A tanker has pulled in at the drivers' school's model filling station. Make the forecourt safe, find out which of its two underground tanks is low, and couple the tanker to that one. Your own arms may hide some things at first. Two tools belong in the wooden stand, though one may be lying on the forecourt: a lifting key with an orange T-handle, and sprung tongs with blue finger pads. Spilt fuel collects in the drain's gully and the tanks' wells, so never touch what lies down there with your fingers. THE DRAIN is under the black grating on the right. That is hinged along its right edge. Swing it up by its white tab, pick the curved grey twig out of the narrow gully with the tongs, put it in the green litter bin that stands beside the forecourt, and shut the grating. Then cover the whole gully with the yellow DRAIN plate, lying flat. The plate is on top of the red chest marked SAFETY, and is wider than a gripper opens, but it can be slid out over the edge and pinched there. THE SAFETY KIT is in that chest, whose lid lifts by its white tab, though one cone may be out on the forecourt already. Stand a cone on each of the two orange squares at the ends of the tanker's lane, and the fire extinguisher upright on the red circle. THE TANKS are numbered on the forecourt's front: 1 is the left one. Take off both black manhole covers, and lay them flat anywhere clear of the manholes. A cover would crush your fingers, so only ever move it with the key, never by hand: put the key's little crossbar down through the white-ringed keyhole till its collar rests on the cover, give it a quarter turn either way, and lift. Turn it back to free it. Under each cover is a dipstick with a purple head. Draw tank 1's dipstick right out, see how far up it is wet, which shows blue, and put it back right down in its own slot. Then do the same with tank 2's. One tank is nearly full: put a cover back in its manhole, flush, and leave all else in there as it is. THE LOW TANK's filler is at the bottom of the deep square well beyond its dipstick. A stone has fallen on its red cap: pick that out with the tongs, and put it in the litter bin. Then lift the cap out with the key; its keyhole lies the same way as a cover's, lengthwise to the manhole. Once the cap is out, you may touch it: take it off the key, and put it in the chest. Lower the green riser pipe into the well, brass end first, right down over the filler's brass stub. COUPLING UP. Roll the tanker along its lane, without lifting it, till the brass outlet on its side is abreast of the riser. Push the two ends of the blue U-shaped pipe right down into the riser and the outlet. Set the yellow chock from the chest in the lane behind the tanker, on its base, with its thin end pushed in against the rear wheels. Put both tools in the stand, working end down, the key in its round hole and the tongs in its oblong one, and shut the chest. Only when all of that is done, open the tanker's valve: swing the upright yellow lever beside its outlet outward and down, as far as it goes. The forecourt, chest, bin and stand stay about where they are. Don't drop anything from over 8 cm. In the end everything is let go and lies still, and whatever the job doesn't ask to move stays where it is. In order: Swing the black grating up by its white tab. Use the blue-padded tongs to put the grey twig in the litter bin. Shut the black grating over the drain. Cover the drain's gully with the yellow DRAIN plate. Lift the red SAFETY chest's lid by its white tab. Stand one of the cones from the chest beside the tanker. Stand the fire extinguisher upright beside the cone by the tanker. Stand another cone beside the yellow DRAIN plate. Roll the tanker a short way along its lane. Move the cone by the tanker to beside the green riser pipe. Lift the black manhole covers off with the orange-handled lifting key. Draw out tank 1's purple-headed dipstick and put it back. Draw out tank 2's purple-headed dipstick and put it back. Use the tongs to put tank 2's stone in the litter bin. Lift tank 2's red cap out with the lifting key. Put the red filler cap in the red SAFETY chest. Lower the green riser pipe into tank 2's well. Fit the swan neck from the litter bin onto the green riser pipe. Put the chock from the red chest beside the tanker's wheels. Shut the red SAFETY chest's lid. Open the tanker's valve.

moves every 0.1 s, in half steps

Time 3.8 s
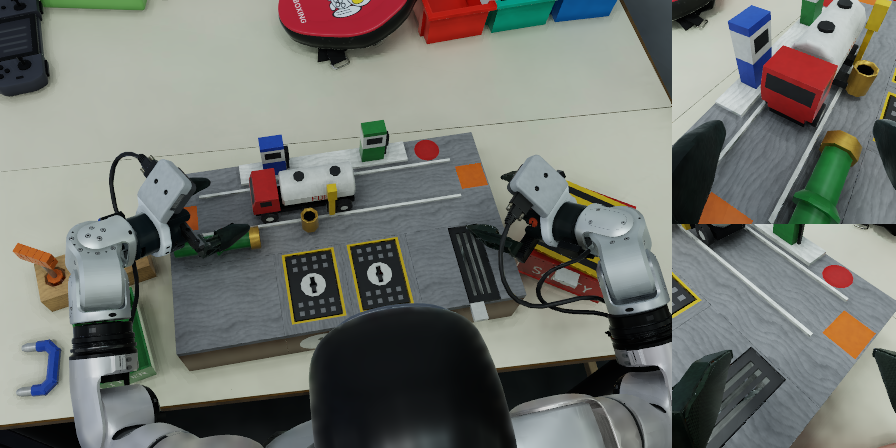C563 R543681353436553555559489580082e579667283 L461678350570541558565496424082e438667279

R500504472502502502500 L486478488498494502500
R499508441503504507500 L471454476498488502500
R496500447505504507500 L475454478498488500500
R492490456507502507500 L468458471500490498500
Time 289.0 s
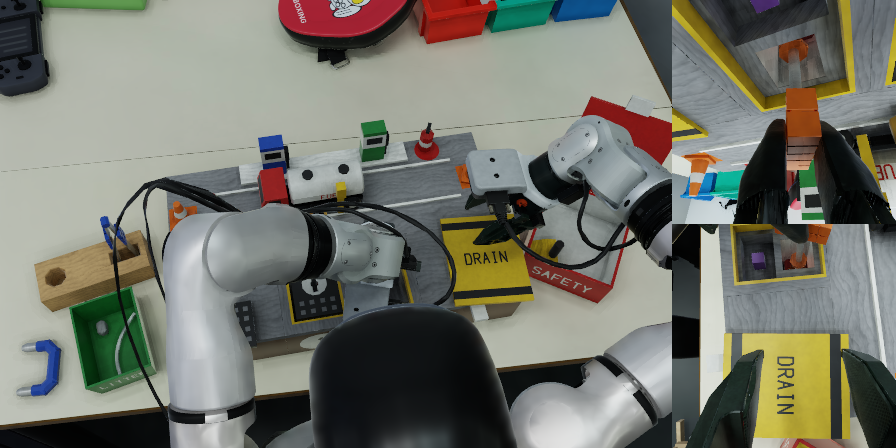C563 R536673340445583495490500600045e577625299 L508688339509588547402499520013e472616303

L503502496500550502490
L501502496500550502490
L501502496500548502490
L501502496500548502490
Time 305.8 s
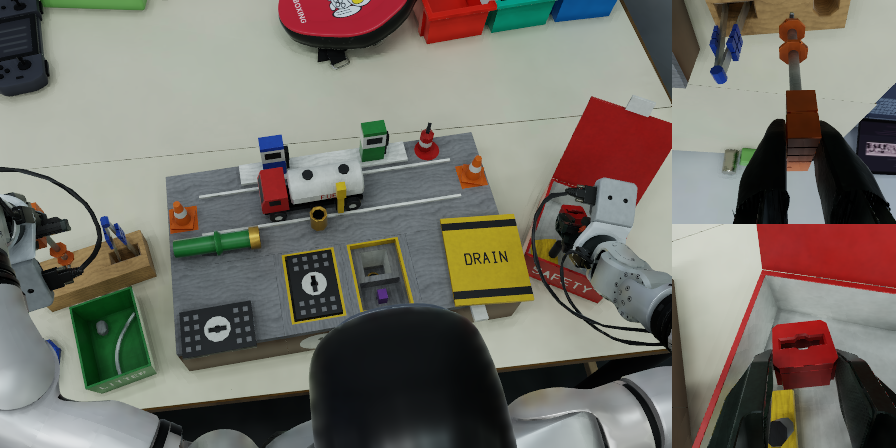C563 R579700358504564577598513484032e586641287 L407667334487589544405501469013e434619278

R529502521474522496490 L469514506499496504490
R532506515469510491490 L469514506499496504490
R532520503464492487490 L469516504499494504490
R531534494464482485490 L473516504499496504490
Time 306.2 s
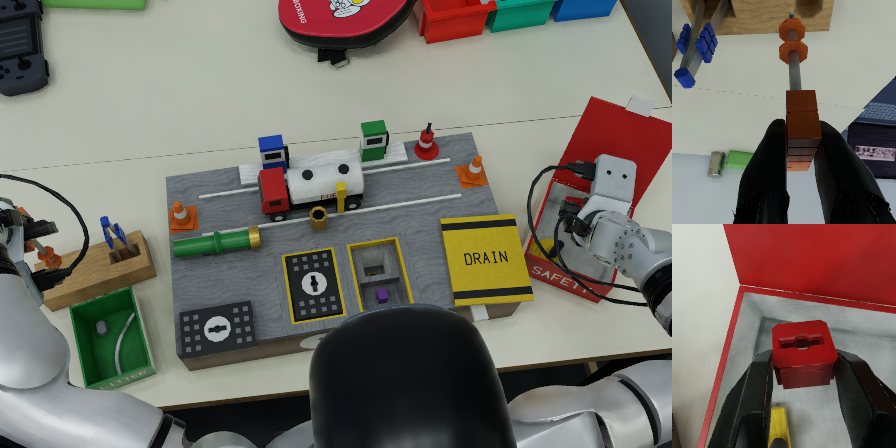C563 R581701361509574567597509478032e584645291 L403670334485589544406501466013e434621281

R528530488474486484490e489522517 L481510503
R524518489486494488490e496522501 L487510506501498504490
R519496497499500494490 L485512504
R515486506503500494490 L487516504500498502490
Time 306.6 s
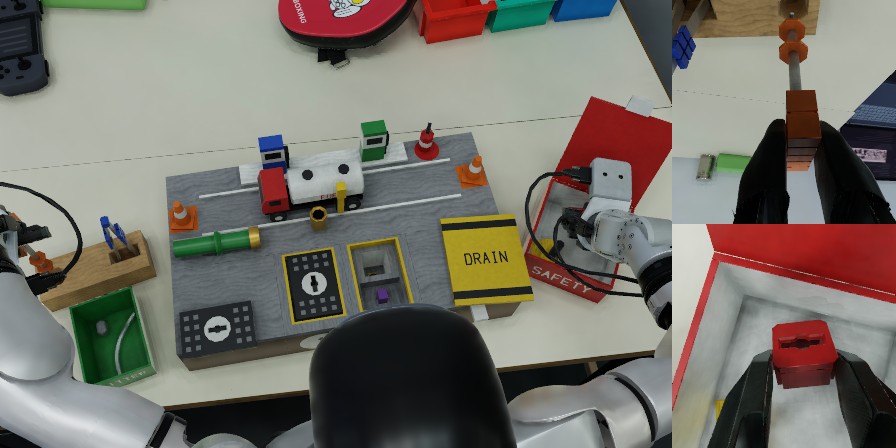C563 R583706360508581558599502484032e582648293 L399673334482589543407499463013e434623282

R512492502 L493508505
R512494502 L497508506
R508494501 L499510506500500500490
R506494503 L497514506500498500490
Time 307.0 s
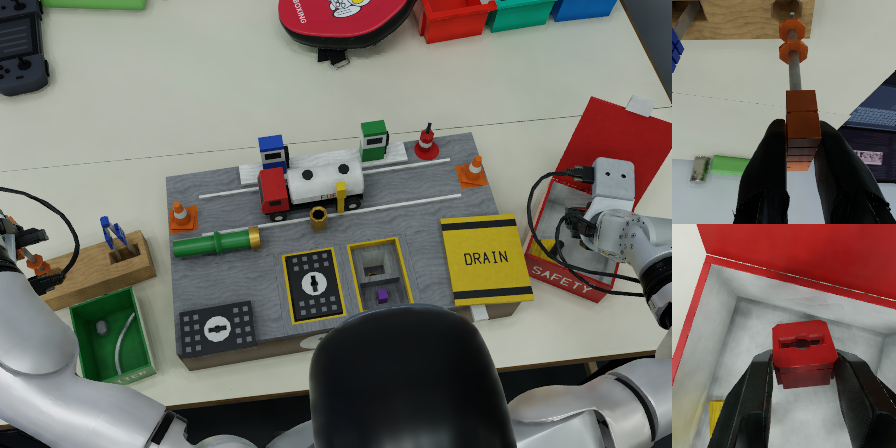C563 R584705360509581558599500484032e582648293 L398675334482589543407499462013e434624283

R502496502e501512496 L499514508
Re501514496 L501508508
L501502506
L503500507
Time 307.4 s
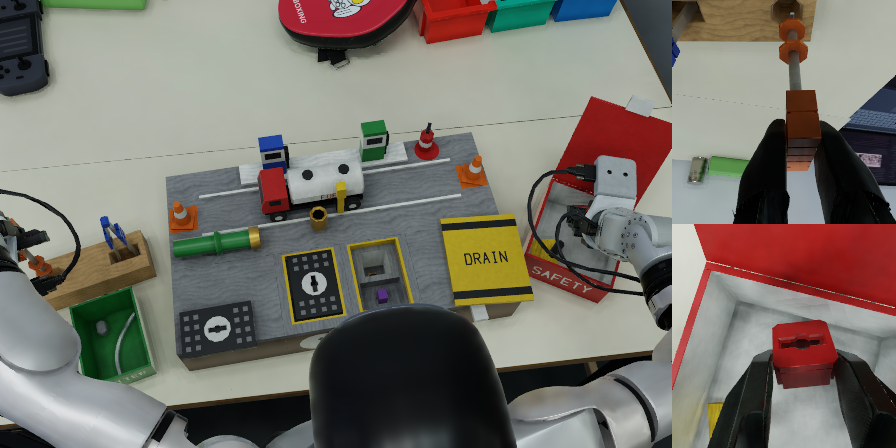C563 R585704360509580559599500484032e582649292 L397676334482589543408500461013e434626284

L503500505
L503500505
L503500505
L503500505
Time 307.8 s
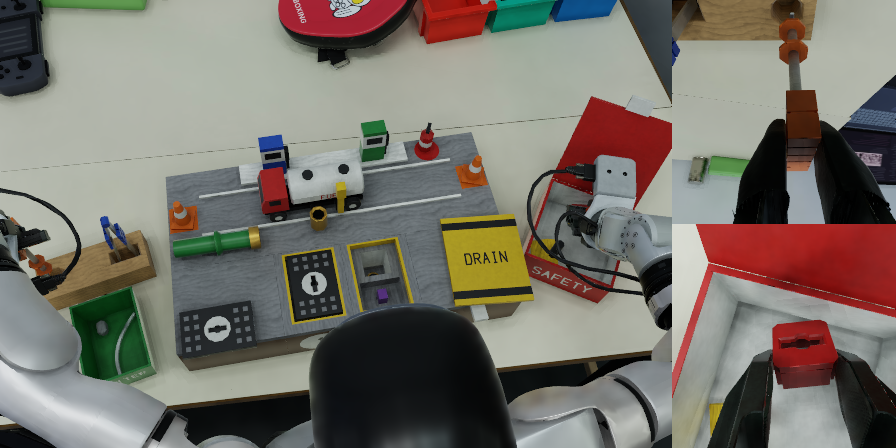C563 R585704360509580559599500484032e582650292 L397676334482588543408500461013e434626284

R500504498
hold
hold
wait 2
R500508500 L500510500
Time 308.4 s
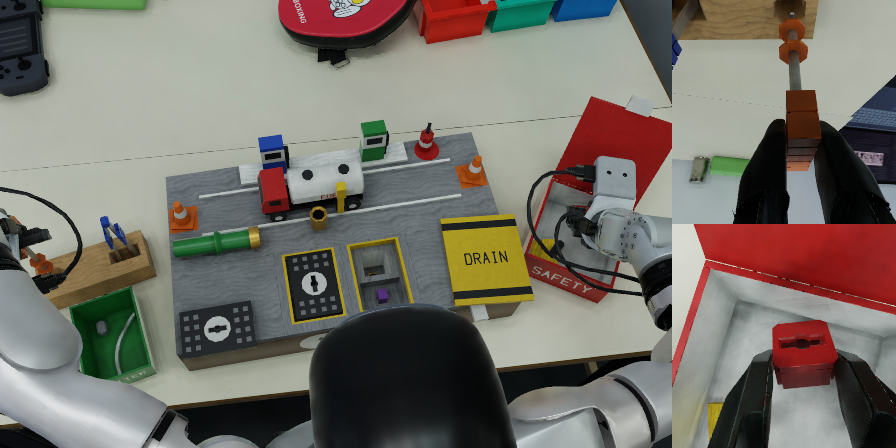C563 R585705360509581558599500484032e582650292 L397677335482588543408499462013e434626284

R500518500 L502520502
R502524500 L503526505
R502524498 L507526505
R502516498 L505528505
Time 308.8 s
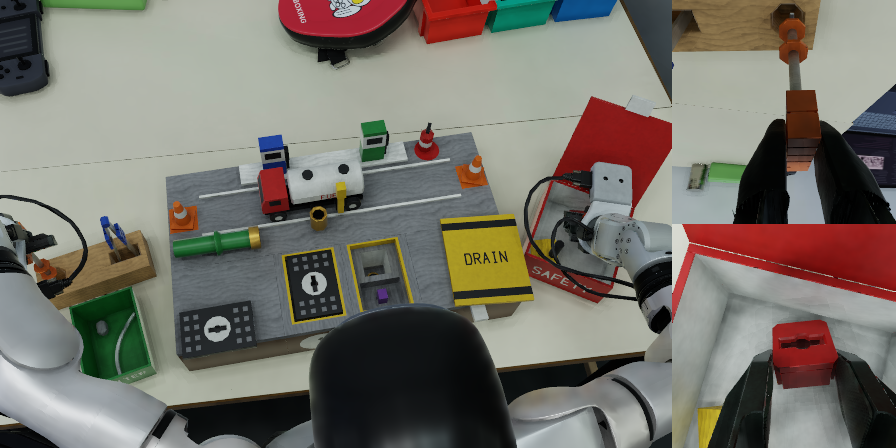C563 R585708360510581558599500483032e582652293 L398681335481589542407499462013e434627284

R500508500 L507530505
R500502500500500500514 L502530502
R500502500500500500510 L503524505
R500500500500500500506 L503520505
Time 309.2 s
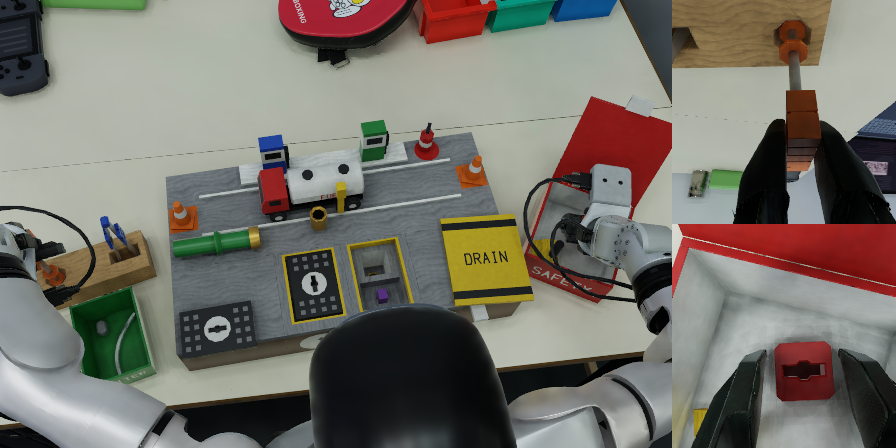C563 R585709360510581558599500483041e582652293 L398686335482589542407499462013e433629284

L503510505
L504510503
L502512502
L502518500
